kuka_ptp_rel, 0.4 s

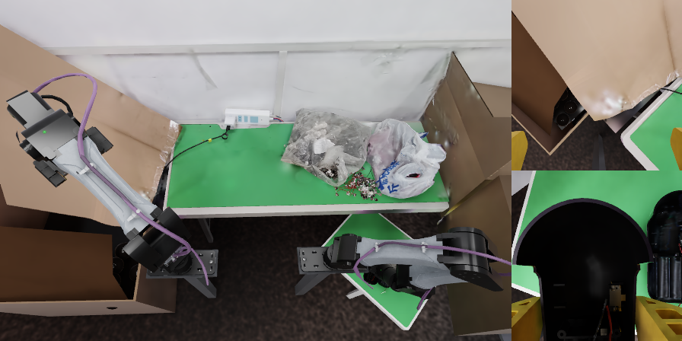R joints -108 134 30 10 -29 -76, 19 -434 -147, 48 -9 -87, -49 -85 -18, 56. L joints 48 72 95 -80 0 0, 183 429 328, 36 39 -85, 74 -67 0, 93. Camera -194 20 899, 51 -2 -86, -3 -100 1

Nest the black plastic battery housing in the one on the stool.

R: PTP_REL {A1 0.53, A2 1.48, A3 4.11, A4 -0.98, A5 0.43, A6 0.92}
R: GRIP(44.6)
L: GRIP(92.9)
